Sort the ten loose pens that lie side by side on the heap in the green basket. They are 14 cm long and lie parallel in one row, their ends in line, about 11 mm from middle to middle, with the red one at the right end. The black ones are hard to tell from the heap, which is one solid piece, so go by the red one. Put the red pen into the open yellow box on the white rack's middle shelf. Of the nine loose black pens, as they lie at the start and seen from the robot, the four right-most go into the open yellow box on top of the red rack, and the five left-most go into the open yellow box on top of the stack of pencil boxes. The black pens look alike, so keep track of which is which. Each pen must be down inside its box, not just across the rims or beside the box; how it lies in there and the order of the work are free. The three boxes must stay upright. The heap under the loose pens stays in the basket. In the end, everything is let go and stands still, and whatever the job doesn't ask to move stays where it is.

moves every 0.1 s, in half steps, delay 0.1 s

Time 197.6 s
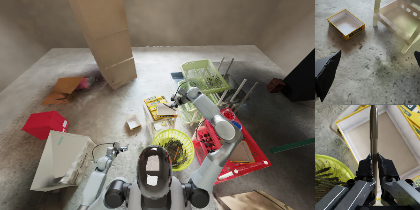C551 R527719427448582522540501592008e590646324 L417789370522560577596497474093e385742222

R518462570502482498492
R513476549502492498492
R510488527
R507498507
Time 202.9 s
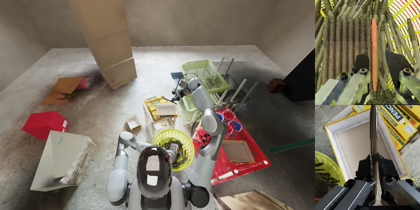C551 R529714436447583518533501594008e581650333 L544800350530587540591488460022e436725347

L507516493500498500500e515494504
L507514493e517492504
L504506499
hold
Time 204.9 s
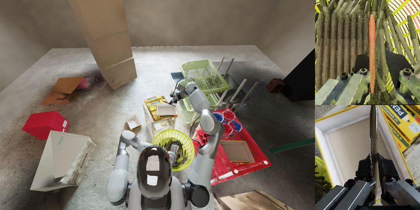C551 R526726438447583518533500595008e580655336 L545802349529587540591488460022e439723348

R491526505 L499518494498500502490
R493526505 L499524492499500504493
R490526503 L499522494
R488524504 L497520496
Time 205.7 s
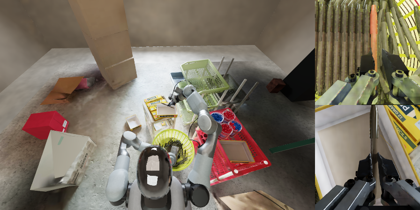C551 R523736440447583518532500595008e579659339 L545808348528588540591489460013e441725347

R496516499 L499512496
R496514499e510514503 L497512496
R498512500e510514503 L499510496
R498510500 L499510496
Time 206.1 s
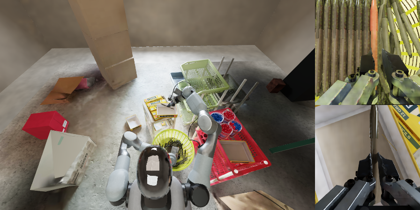C551 R522739440447583518532500595008e579661340 L545810348527588539591490460013e441726347

R500510500 L499508496
R500510500 L500508498
R500506500 L500506498
R500506500 L500506498
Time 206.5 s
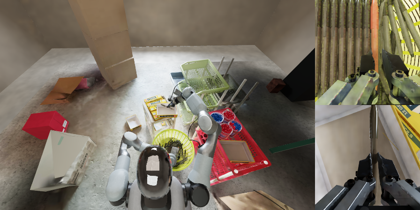C551 R522741440447583518532500595008e580662340 L545812347527588539591490460013e441727347

R500506502 L502506498
R500510500 L500508498
R502508500 L500508498
R500508500 L500508498e501516494
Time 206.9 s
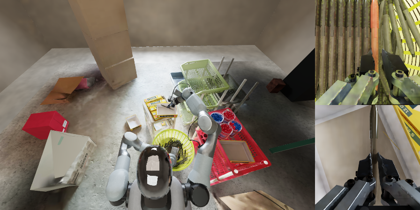C551 R522743440447583518532500595008e580663340 L545812347527588539591490460013e442727347

R500510500 L500506498e499518494
R500510500 L498508498
R500508500 L496508499
R500504500 L496508499
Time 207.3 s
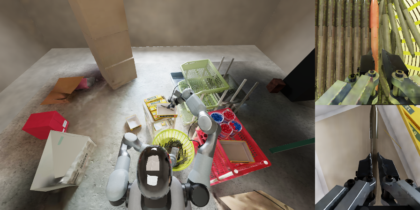C551 R522745440447583518532500595008e580663341 L546813347527588540591489460013e441729346

R500502500500498502514 L497506496500500502487
R500500500500498502514 L496506499500500502487
R502498502500500500512 L498502498500500502492
R502496502500500500505 L498502498498500500492
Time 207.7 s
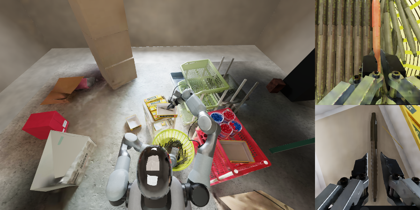C551 R522745440447583517531500595019e580664341 L545814347527588540591490460008e442729346

L498502498498500500492
hold
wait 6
L505456507502502498492
L510408517503506495492
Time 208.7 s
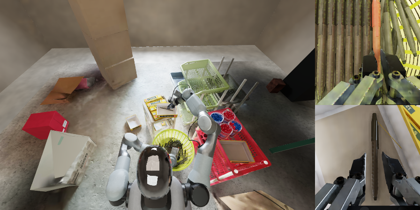C551 R522745440447583517531500595021e580664341 L545813347527588539591490460008e441728346

L520376528505508493492
L519378524505508493492
L502382528507510493492e469446510
L484386530507510493492
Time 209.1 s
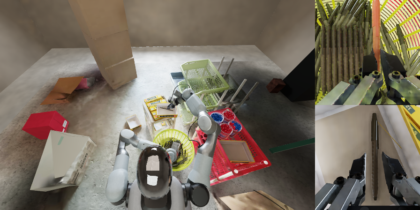C551 R522745440447583517531500595021e580664341 L547788352532586539588488454008e435717349

L462416530509508495492
L453444525509510495492
L465474511506506497492e453458494
L461482513506504497492e452460490
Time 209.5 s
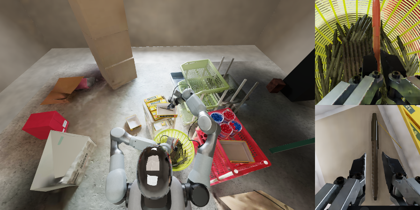C551 R522745440447583517531500595021e580664341 L539777357536584541585487450008e423710348

L447490511508508499492
L432494520508506501492
L437496513508506499492
L434494517508506497492
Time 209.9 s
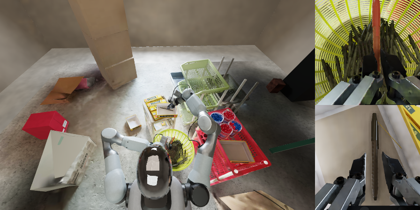C551 R522745440447583517531500595021e580664341 L528776360539582543583489446008e410705343

L433496513506506499492
L435496515508506499492
L437496513508506499492e421508438
L433498513508504499492e424510432
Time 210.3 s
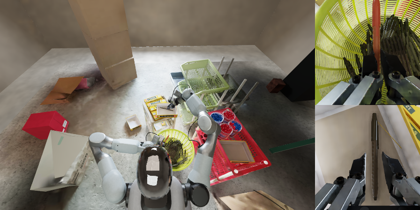C551 R522745440447583517531500595021e580664341 L514775364541579545581491442008e393703333

L437496513506506497492
L435498513506506499492
L434496519508504499492
L436496517508506499492
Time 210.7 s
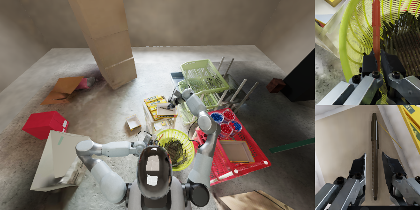C551 R522745440447583517531500595021e580664341 L500775368544576547579493438008e378703318

L434496517508506499492
L434496519508504499492
L434498521508504499492
L435502529508506497492
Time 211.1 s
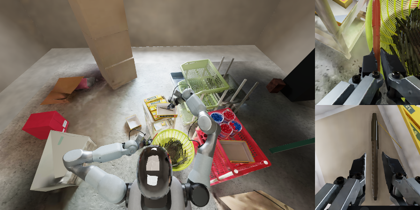C551 R522745440447583517531500595021e580664341 L486775371547573549576495435008e368701301

L434504533508506497492
L435506539508506497492
L440508545508506497492
L443512552510506497492
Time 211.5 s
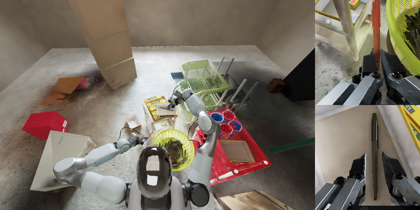C551 R522745440447583517531500595021e580664341 L474776376552570549571496430008e363700288

L445514556509508495492
L451522557507508495492
L454524563507508495492
L466526563507510493492
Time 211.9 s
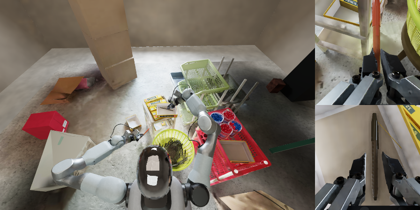C551 R522745440447583517531500595021e580664341 L465779387559564550566498425008e362700286

L469528567509510493492
L475532566507510495492
L477534568507510495492
L483530569507512493492e523536549
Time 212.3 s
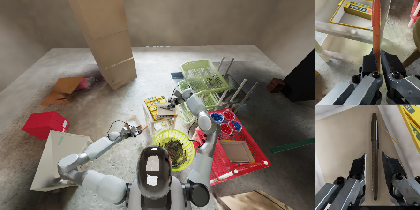C551 R522745440447583517531500595021e580664341 L460785399567557548559498419008e365703294

L481534569507510493492e525542551
L481526567507508493492
L483524555505508495492
L487518548505506495492
